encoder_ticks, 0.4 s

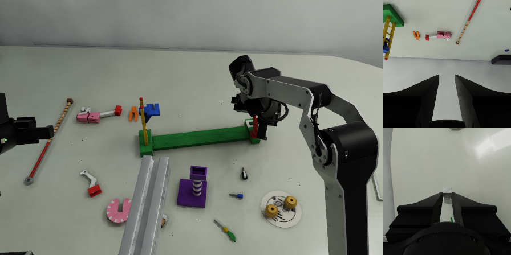R joints 21 125 93 -40 39 -57, 482 -226 106, 45 -51 -73, -80 14 -59, 14. L joints 8 42 45 -38 0 0, 260 326 260, 81 10 -57, -13 99 -1, 24. Camera -122 -37 708, 66 5 -75, 8 -100 0
2289,3465,3108,1593,2493,1398,14,2139,2528,2563,1617,2049,2046,24

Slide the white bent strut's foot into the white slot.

2310,3485,3191,1520,2521,1243,0,2139,2528,2563,1617,2049,2046,25
